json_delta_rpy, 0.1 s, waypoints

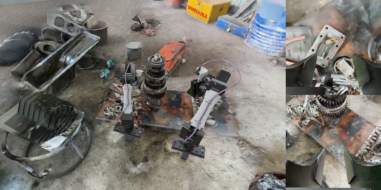R 182 -137 446, 58 68 -46, 76 -65 0, 41. L 462 322 96, 46 -18 -87, -29 -96 5, 80. Camera -552 -68 1095, 67 21 -72, 31 -95 1

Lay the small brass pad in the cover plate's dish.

{"right": {"position": {"x": 0.2, "y": 0.2, "z": -0.1}, "rotation": {"roll": 0.1, "pitch": 0.0, "yaw": 0.2}, "grip": 0.48}, "left": {"position": {"x": 11.9, "y": 2.5, "z": 23.3}, "rotation": {"roll": 0.6, "pitch": -3.6, "yaw": -0.2}, "grip": 0.92}}
